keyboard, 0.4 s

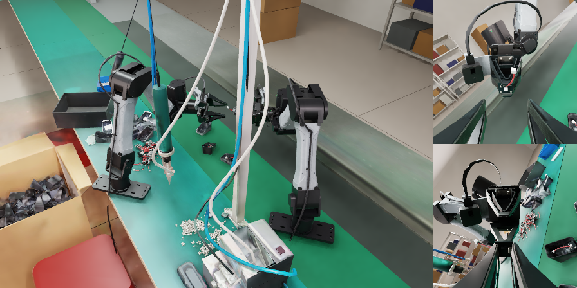R 80 694 1102, -99 0 16, 8 87 48, 17. L 27 692 1111, 99 0 -16, -14 50 -85, 48. Camera 882, 0 61 79, 100 0 0

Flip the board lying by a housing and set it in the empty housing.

R> x7 L> d7
